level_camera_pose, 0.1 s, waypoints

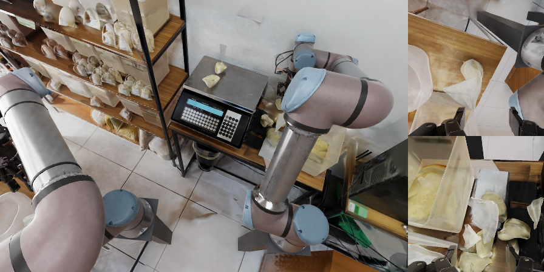R 438 880 672, 6 94 -34, -95 16 27, 67. L -534 685 187, 17 84 -52, 97 -22 -4, 60. Camera 1058, 2 88 48, 100 -2 0
R610720418506594466405516527067 L367671297517584448597478496060

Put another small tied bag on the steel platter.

R610746420506594467405516528068 L367671297516584448597478495060
